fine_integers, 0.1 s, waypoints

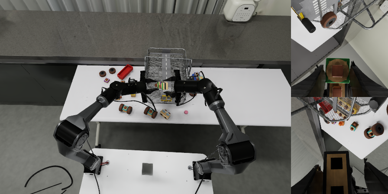R 340 -77 290, 41 72 -56, -75 -9 -66, 52. L 345 -28 286, 40 -85 -34, 74 9 66, 30. Camera -130 -2 938, 52 3 -85, 5 -100 -1
33985,-7678,29037,-18136,11927,754,5247,34461,-2799,28570,15659,11106,-2358,3008

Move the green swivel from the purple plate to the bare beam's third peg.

34797,-6995,28241,-18175,12073,639,5112,34430,-2795,28642,15576,11105,-2278,1760
